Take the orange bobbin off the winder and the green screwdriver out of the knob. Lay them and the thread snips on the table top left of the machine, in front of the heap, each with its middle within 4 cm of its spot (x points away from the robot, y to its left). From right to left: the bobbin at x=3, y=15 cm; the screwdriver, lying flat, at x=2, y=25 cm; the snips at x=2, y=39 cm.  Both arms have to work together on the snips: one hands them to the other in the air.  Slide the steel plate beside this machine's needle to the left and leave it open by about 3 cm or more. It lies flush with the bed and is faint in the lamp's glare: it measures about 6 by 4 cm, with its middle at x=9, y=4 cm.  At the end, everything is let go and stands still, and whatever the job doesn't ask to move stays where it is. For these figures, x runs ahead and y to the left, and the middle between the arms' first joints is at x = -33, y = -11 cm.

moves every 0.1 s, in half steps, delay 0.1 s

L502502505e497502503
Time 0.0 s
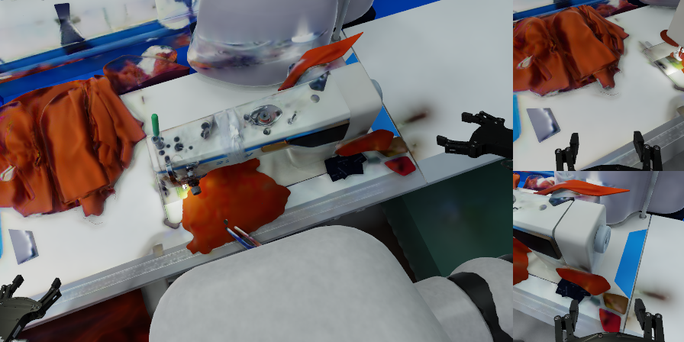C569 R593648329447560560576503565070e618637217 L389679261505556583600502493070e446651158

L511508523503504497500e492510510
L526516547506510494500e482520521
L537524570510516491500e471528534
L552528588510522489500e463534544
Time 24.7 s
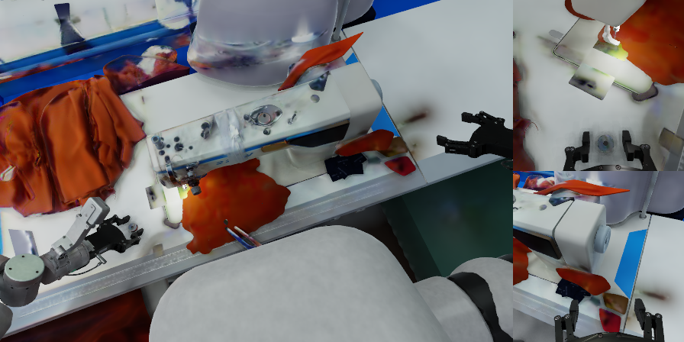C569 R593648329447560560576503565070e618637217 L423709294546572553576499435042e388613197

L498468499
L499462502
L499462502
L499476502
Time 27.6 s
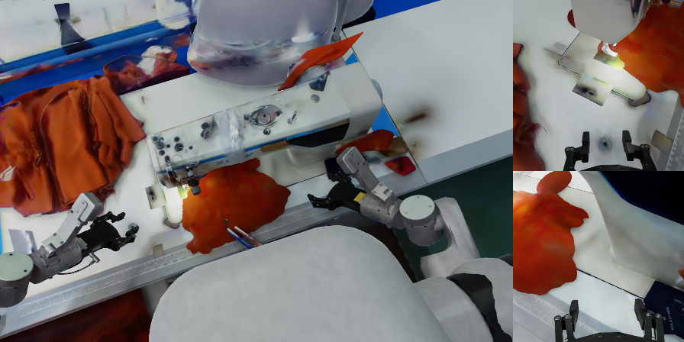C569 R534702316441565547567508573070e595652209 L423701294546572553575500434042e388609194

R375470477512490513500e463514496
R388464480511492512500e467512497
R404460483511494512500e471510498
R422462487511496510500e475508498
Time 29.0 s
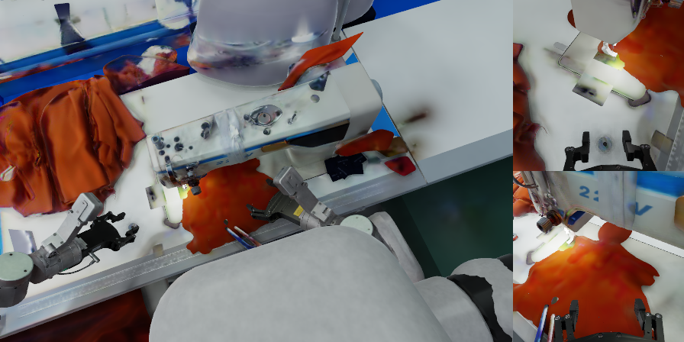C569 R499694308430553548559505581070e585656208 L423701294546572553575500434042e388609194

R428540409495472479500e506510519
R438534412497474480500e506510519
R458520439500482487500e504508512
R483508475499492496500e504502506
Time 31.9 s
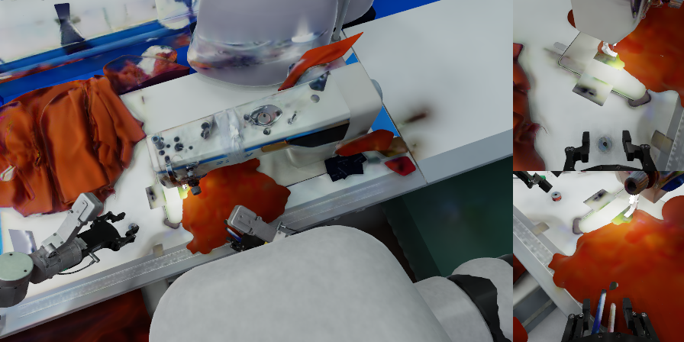C569 R485705290431564533543500590041e589660216 L423701294546572553575500434042e388609194

R500504500
R499504502
R500506500e507504511
R499506502e509504512
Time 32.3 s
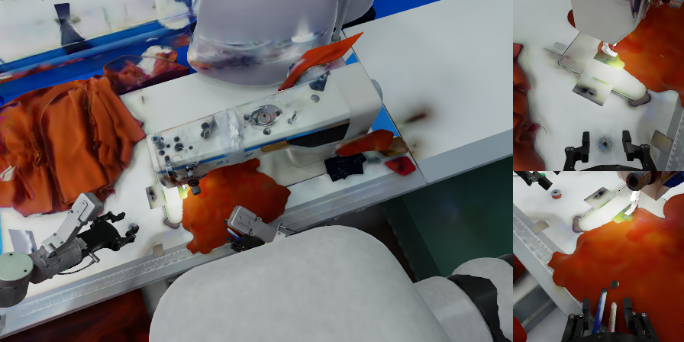C569 R485706290431564533543500590041e590660216 L423701294546572553575500434042e388609194

R500506500
R500506500
R498506499
R500506500
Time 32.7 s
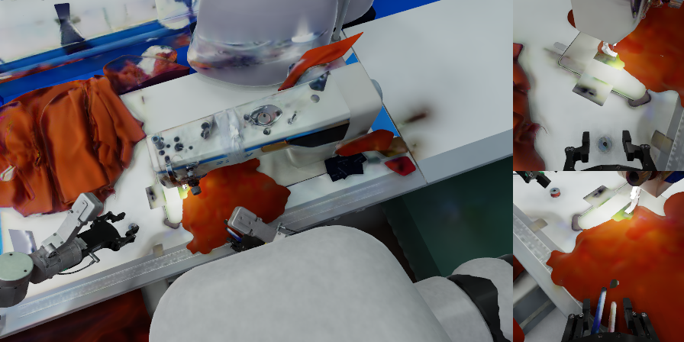C569 R485708290431564533543500590041e591660217 L423701294546572553575500434042e388609194

R500508500
R500500500
hold
hold
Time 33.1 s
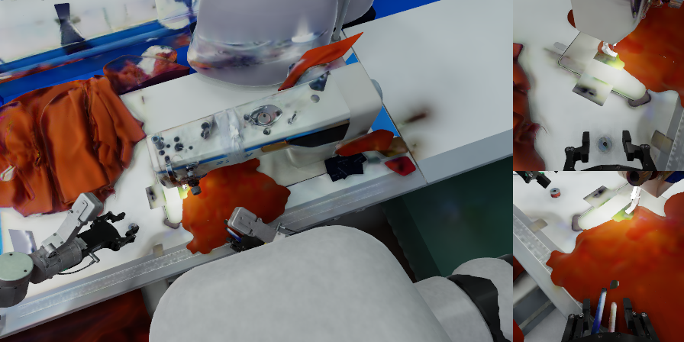C569 R485708290430564533543500590041e591660217 L423701294546572553575500434042e388609194

hold
R500500500500500500486
R500498500500500500486
R500500500500500500482
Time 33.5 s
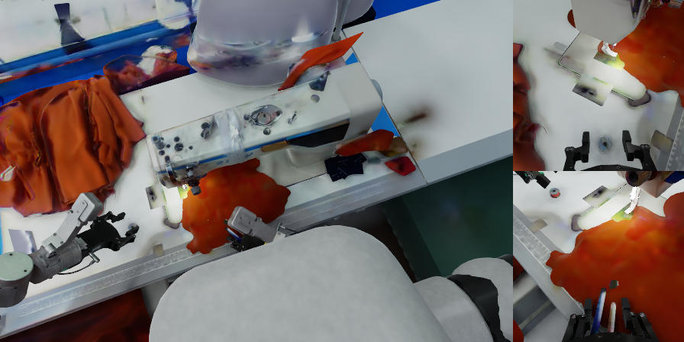C569 R485708290430564533543500590033e591660217 L423701294546572553575500434042e388609194

R498500499500500500489
R498500499500500500474
R500500500500500500479
R500500500500500500486
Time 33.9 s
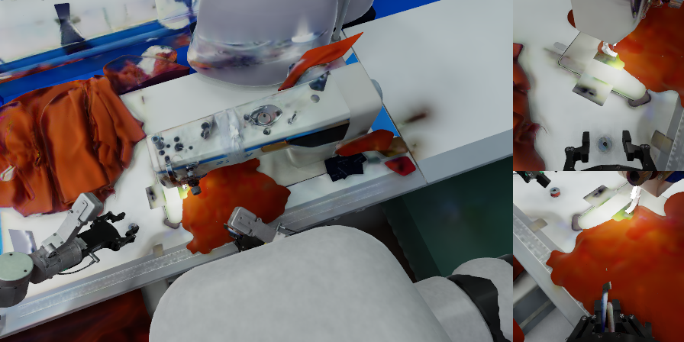C569 R485708290431564533543500590014e591660217 L423701294546572553575500434042e388609194

R500500500500500500486
R500500500502500501486
R500486500
R502474501
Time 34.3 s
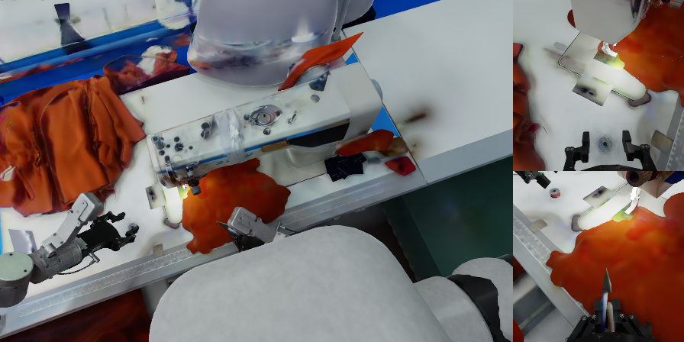C569 R485708290431564533543500590014e591660217 L423701294546572553575500434042e388609194

R504456501
R506450502
R502466501
R499486502
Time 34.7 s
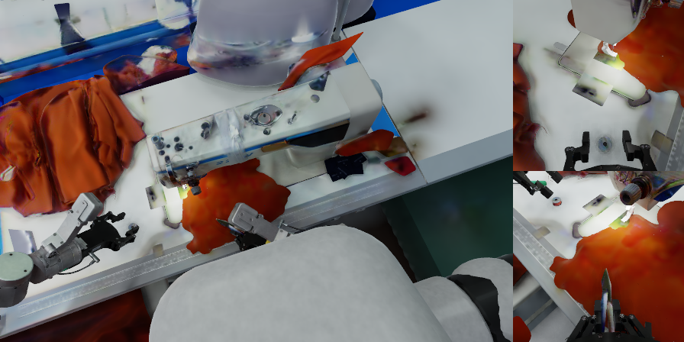C569 R486701290431564534543500590014e591660217 L423701294546572553575500434042e388609194

hold
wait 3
R500486500499498510490 L511492498500500494500
R502476501496498518490 L525482494502502488500
R508466501495498526490 L541472491503504480500
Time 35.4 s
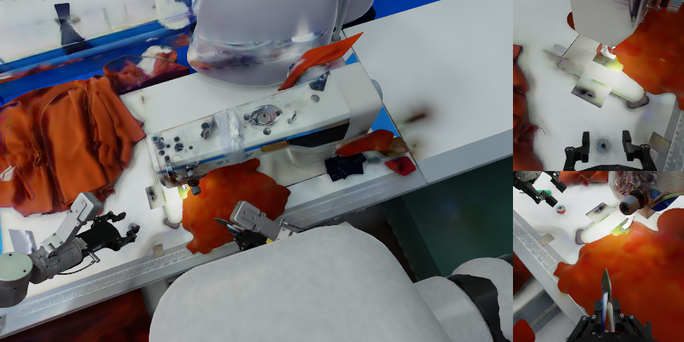C569 R485697291426559532542504591013e593659216 L425699294549569553575498434042e388609194

R507458498494498534490 L551466486503506473500
R511458500494498536490 L556464486504506472500
R511460498492498535490 L556464486504506472500
R513462500492498535490 L557464484504506470500
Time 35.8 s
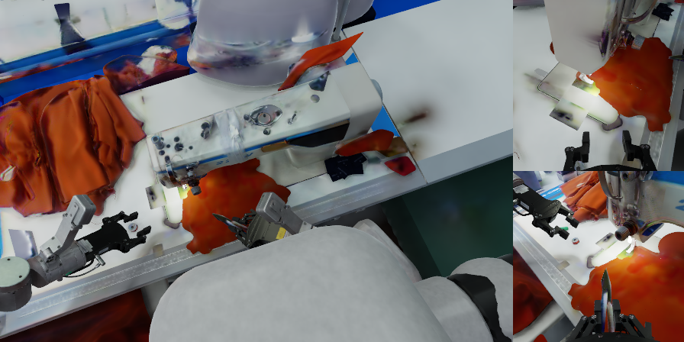C569 R485687290413541528537517591013e596655213 L435692292562558553571486431042e388608193

R511460500492498535490 L556464486504506470500
R511460500492498533490 L556466486504506472500
R511460500494498536490 L558464486504506470500
R510460501494498536490 L558464485504508470500
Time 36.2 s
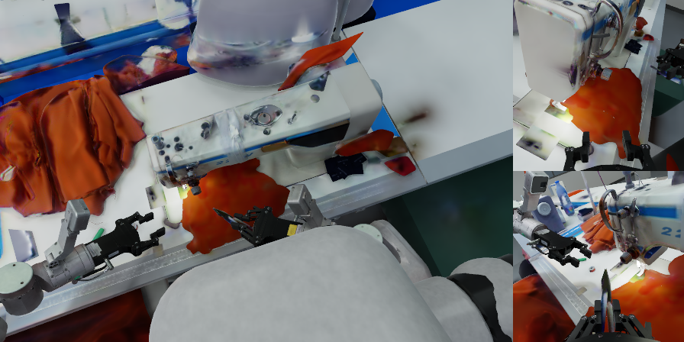C569 R487677290404517524528530591013e597653211 L446683290575541552564474428042e388609193

R508460503492498535490 L558464485504508470500
R508456503492498535490 L558462485504506470500
R507456505493498538490 L558464485502506469500
R507456505493498538490 L560464485502508469500
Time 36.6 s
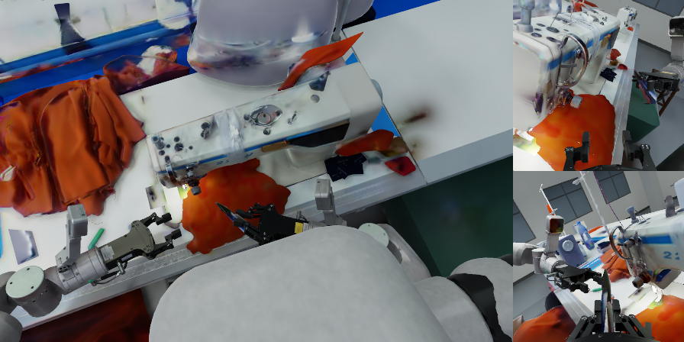C569 R489666290403488521514542589013e595654211 L458674287585519550553463424042e388612195

R505456504494498536490 L560462485504508470500
R505454504493498538490 L558462485505506468500
R505454504493498538490 L558462485505506468500
R505454504493498538490e490516518 L560464485504508470500
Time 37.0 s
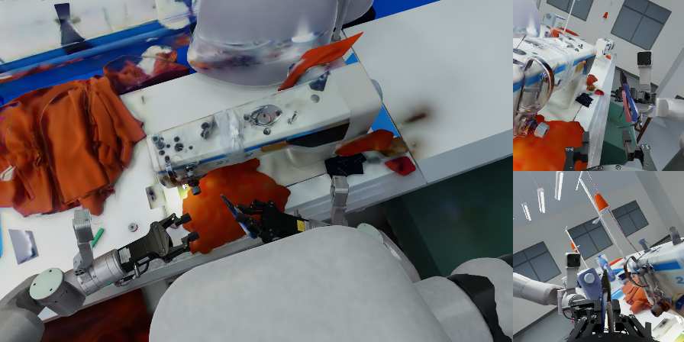C569 R490657290408466520502548588013e591657212 L468667285588501547542456421042e388616198

R506454502493498538490e496518524 L560462485504508470500
R504456499494496536490 L558460485504506470500
R504456499494496536490 L558462485504506470500
R502462501496498530490e495516526 L547468487502506475500
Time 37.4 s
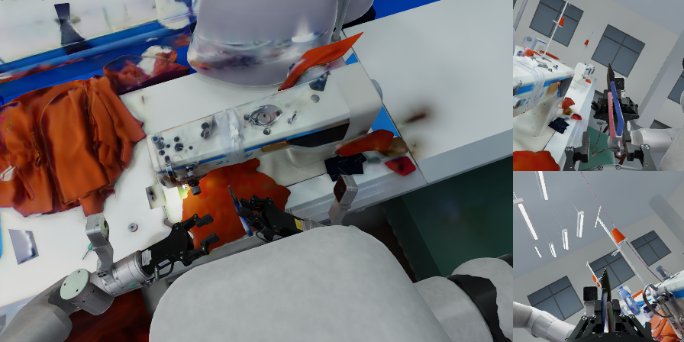C569 R492647290420444521486551585013e589660215 L480659283588480543529452417042e389623202

R501470503496498524490e508514532 L537476490502506482500
R498488499498496512490 L521488495501502492500
L510496497
hold
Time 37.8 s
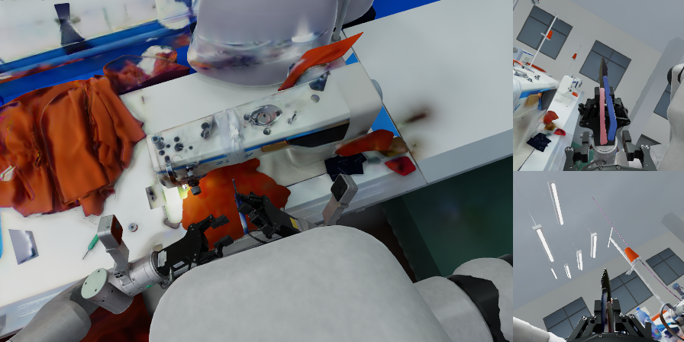C569 R492642290428433521478550584013e588662219 L486654281587471540522450416042e390627205

hold
hold
L506498502500500500493
L511496504500500500493
L515492505
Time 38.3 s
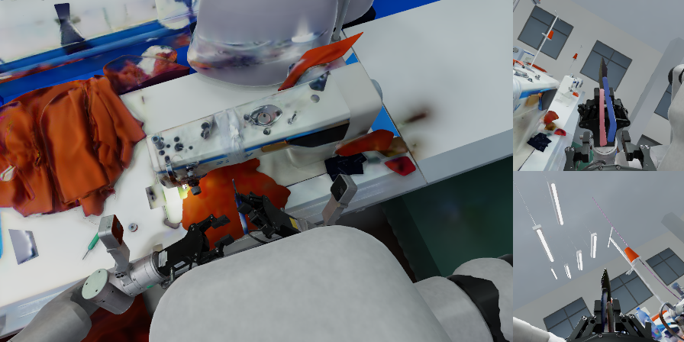C569 R492642290428433521478550584013e588662219 L486654282587471541522450416039e390627205

L514492507
L514492507
L513492507
L511492506
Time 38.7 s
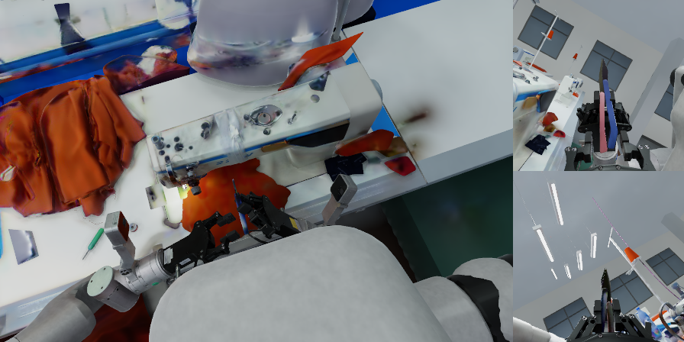C569 R492642290429433521478550584013e588662219 L489653283587471541522450417036e390628206

L509494505
L509494503
L509496503
L507494505
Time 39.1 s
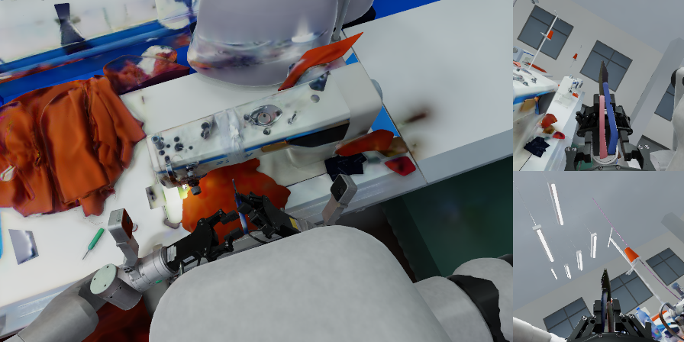C569 R492642290429433521478550584013e588662219 L491653284587471541522450416036e390629207

L507494505
L509494505
L509496503
L508494503
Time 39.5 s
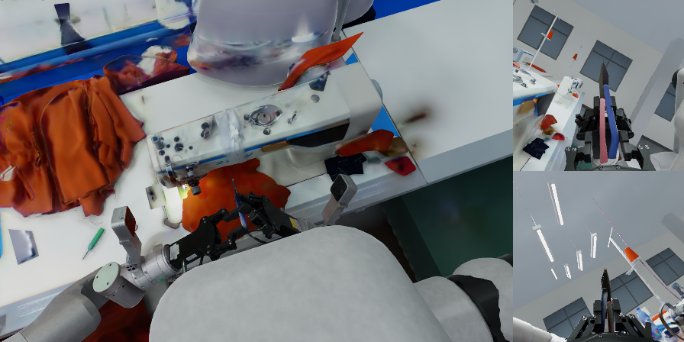C569 R492642290429433521478550584013e588662219 L492652285587471541522450416036e390630208

L507494505
L509494505
L509496505
L506496502501502498464
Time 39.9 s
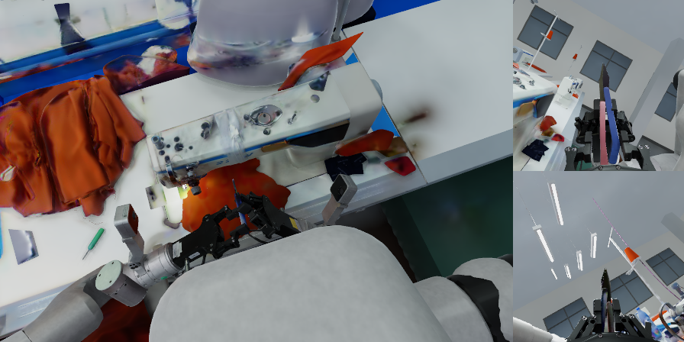C569 R492642290429433521478550584013e588662219 L493651285587471540522450416036e390630208

L502498501501502498464
L499498502500500500477
L499498502500500500483
L499498502502500501483
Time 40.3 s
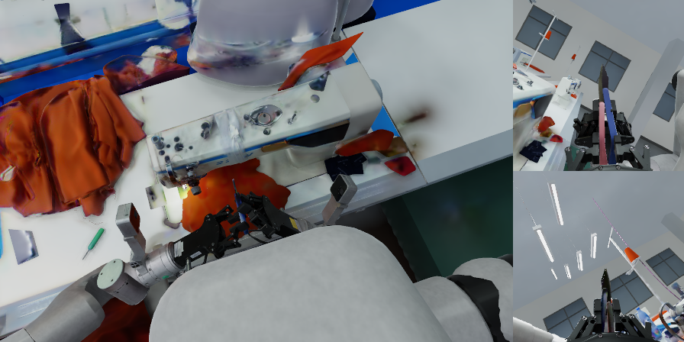C569 R492642290429433521478550584013e588662219 L494651285587470540521450416018e391631209

L499500502502500501483
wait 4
R500500500501500498528
R500500500501500498528
R501500498500500500523
R500502500500500500507
hold
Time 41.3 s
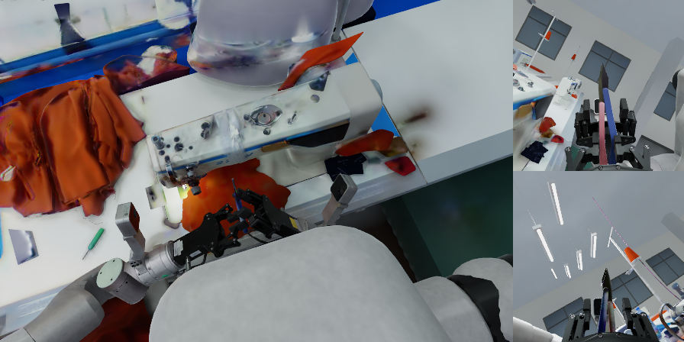C569 R492642290428433521478550584040e588662219 L494651286587470540521450416018e391631209

hold
hold
hold
R512488502500500500513 L484488498
R523478506500500500513 L466478499
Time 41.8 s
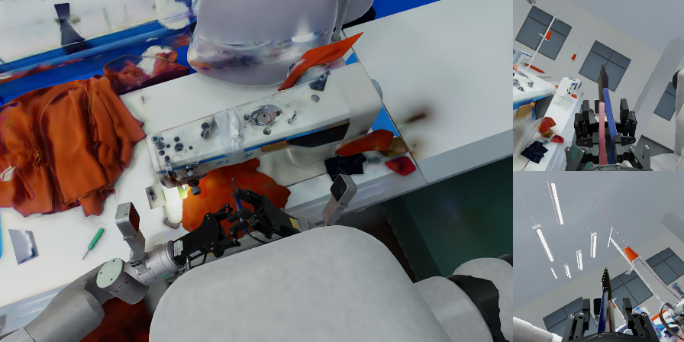C569 R492642290428433521478550584043e589662219 L493651286587470540521450416018e390630208

R539464510500500500509 L444464502495496509490
R549454511e553478506 L429454503488492517490
R554448510e559472506 L418446503486488523490
R554448509 L418446505485488524490
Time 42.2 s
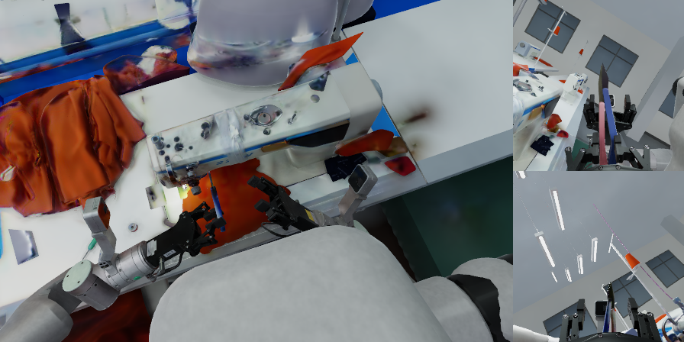C569 R500634293429433522478550584053e596659219 L482644286587479544527446420018e388617199

R554448509 L420446504487488525490
R552450510 L421446502487488525490
R540460506 L436456501489490519490
R530470504 L448464503494492517490
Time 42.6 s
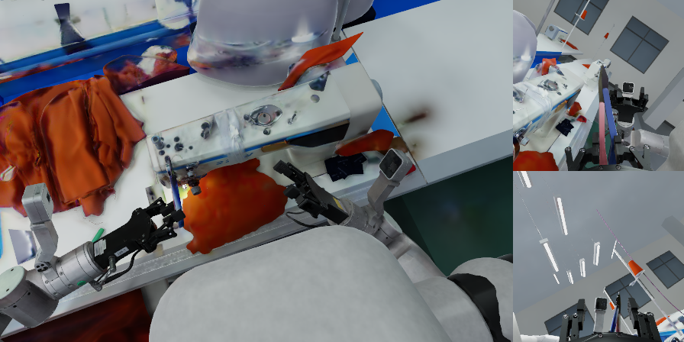C569 R511624296429433521478550584053e604654219 L466634286585499552542442430018e392599185

R516484502 L474480501497496509490
R504496499 L491490501
hold
hold
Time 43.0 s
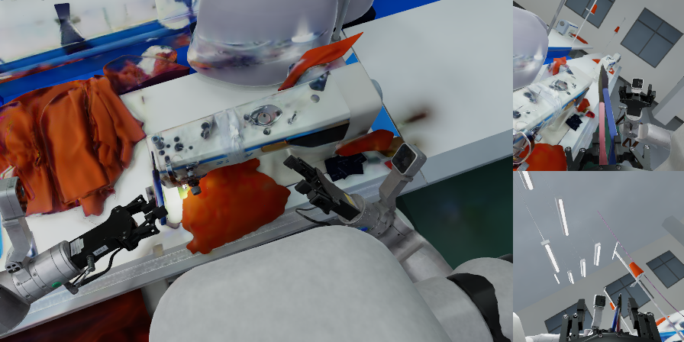C569 R514621296429433521478550584053e607651219 L462631287584505554547443432018e394595180

hold
L489512507497498503490e499502502
L459554520487488512490e499504502
L416610534474476527490e497508501
L372658533461466539490e497510501
L330688519453460549490e497512501
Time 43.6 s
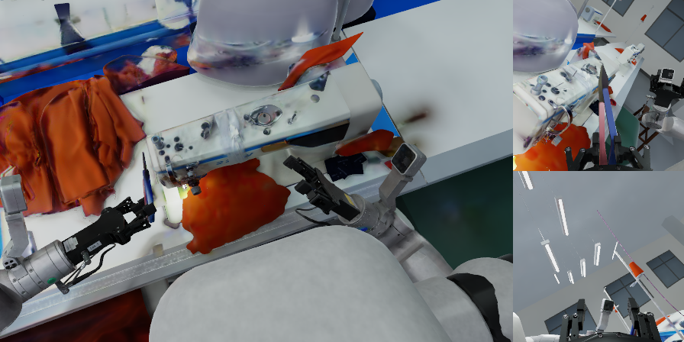C569 R514621296428433521478550584053e607651219 L450647291575525562563443447018e394596180

L296704490446458557490e497514503
L271700453443456560490e497514503
L264678419445458561490e497512501
L275646393446464557490e497512501
